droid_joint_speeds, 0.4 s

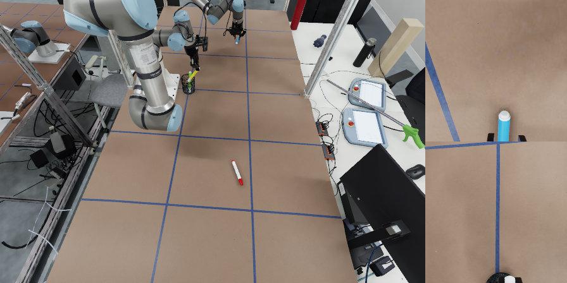R joints 12 -53 120 -107 86 83, 272 -37 199, 20 8 -98, -1 -100 -9, 15. L joints -50 -100 -92 -100 -107 55, 523 569 51, 7 33 -94, -98 19 0, 31. Camera 420 -1129 1010, -3 57 -82, 100 6 1

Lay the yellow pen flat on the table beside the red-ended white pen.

[0.03, 0.03, 0.09, -0.11, 0.02, -0.33, 1.00, 0.00, 0.00, 0.00, 0.00, 0.00, 0.00, 0.65]
